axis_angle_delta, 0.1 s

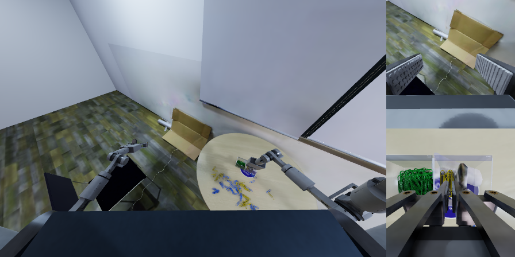R 472 -468 45, 30 -17 -94, -47 -88 1, 5. L 615 426 184, 76 -3 -65, -1 -100 3, 81. Base. Camera 59 -2 904, 71 0 -70, -1 -100 -1

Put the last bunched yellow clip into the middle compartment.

right position: 0.1 0.1 0.0; rotation: 0.41 -0.85 0.34 0.1; gripper: 1.1
left rotation: 0.05 0.16 0.99 0.1
base: 0.0 0.0 0.0
